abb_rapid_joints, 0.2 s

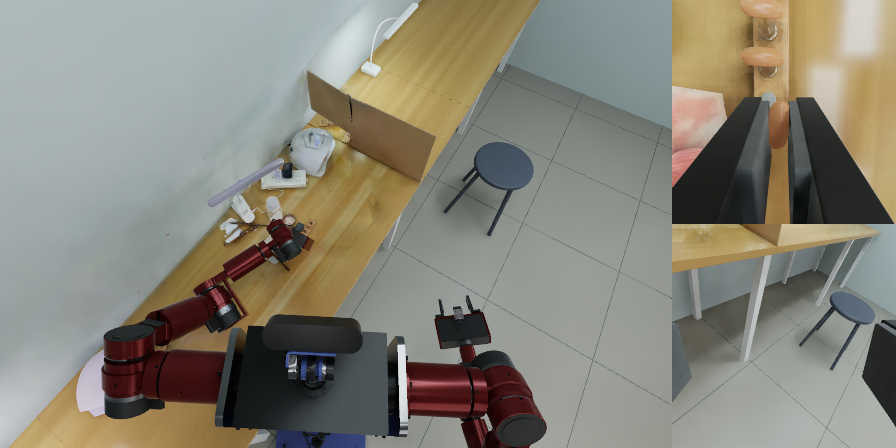R joints 52 -93 77 117 -51 -14 -154, 293 -424 135, 94 2 -35, 12 -95 27, 77. L joints -124 -108 141 -61 -7 78 -27, 536 116 50, 31 -17 -93, -46 -89 1, 7. Camera -81 -31 1326, 48 1 -88, 5 -100 2
T_ROB_R: MoveAbsJ [52.4,-92.6,76.8,116.6,-51.0,-14.2,-153.7], vmax, fine, tool0;
T_ROB_R: g_MoveTo 77.5;
T_ROB_L: MoveAbsJ [-124.5,-108.4,140.6,-61.3,-6.9,77.6,-26.5], vmax, fine, tool0;
T_ROB_L: g_MoveTo 7.0;

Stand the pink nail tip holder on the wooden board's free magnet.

T_ROB_L: MoveAbsJ [-126.3,-109.2,139.6,-55.8,-7.6,74.0,-25.3], vmax, fine, tool0;
T_ROB_L: g_MoveTo 2.0;
